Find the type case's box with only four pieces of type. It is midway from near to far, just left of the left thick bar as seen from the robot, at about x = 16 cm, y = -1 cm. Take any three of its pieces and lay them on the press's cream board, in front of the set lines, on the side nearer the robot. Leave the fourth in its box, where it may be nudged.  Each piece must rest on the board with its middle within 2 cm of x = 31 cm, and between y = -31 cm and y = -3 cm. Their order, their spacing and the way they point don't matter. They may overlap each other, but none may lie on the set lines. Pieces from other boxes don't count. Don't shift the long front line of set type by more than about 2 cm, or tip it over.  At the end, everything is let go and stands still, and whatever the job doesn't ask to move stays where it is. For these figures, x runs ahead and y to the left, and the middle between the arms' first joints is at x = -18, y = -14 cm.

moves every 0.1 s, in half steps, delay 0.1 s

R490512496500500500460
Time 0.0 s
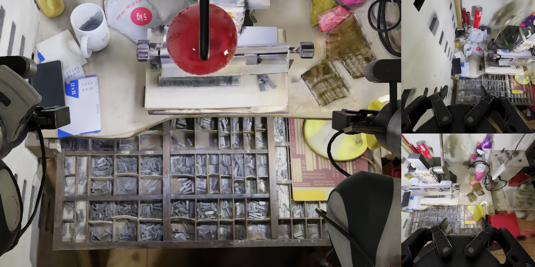C572 R569690321499588547600501501089e558641170 L432692321501588547600497503089e453640172

R480524493500500500460
R461544488498498500460
R445560484496498500460
R437562485498498500460
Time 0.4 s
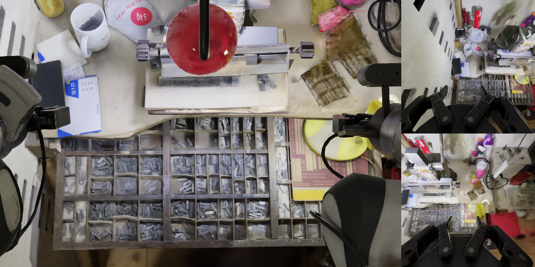C572 R567694319499589545600500502063e558641170 L432692321501588547600497503089e453640172

R433564485498496500468
R431566483496494500477
R429568483494492502487
R443550489496494502500
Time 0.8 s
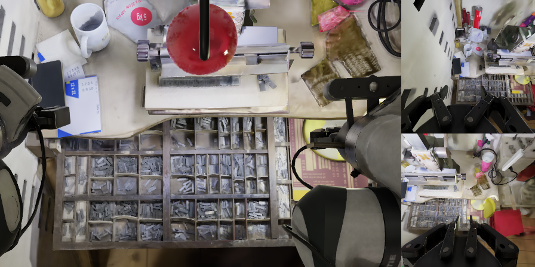C572 R559705317499592540600499505029e560641170 L432692321501588547600497503089e453640172

R444552491494494502500
R442556493492494502500
R434566491490494500500
R446556496492496500500
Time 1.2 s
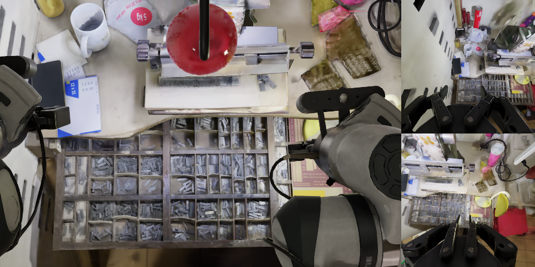C572 R551713314498594535600499509027e562640171 L432692321501588547600497503089e453640172

R444560497490496500500
R440562497488494503500
R432570497488494503500
R444558499490494502500
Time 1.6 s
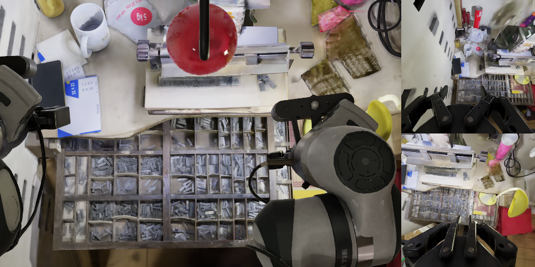C572 R544722312498596529599498513027e564635176 L432692321501588547600497503089e453640172

R442562499488494501500
R440566499488494501500
R432572497486494501500
R442560499490496500500
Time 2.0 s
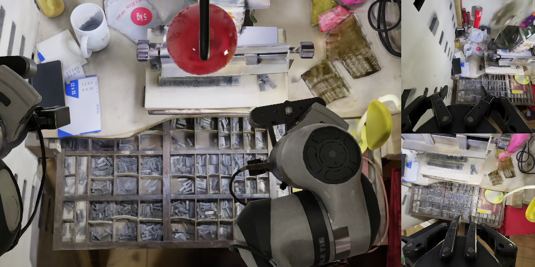C572 R536731310497597523598499518027e565628185 L432692321501588547600497503089e453640172

R440562501490498500500
R438564503492498500500
R430570501492498502500
R440558503494498502500
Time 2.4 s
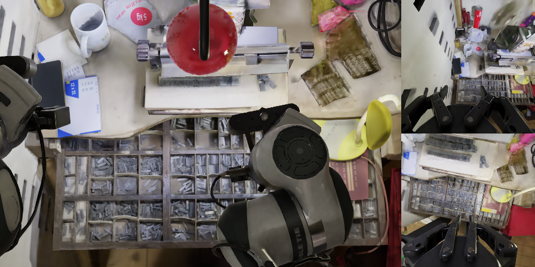C572 R529740309498598518598499521027e563622196 L432692321501588547600497503089e453640172

R438560503
R434562505
R428570505
R438558505498502502500
